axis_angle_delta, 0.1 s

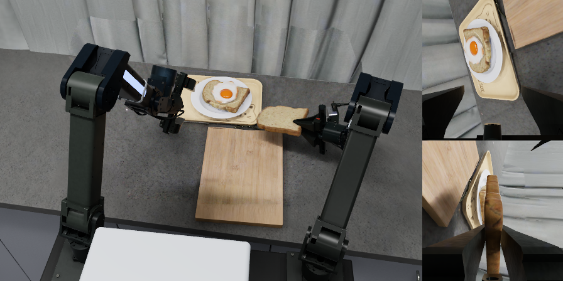R 453 -222 112, 44 87 -22, 12 18 98, 16. L 476 94 138, 67 -30 -68, -62 28 -74, 83. Camera -422 -67 1015, 66 7 -75, 10 -100 0

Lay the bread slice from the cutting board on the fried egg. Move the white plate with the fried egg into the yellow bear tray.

right position: 0.0 0.0 0.0; gripper: 1.4
left position: -0.9 1.1 0.5; rotation: -0.04 0.46 -0.89 1.0; gripper: 8.4
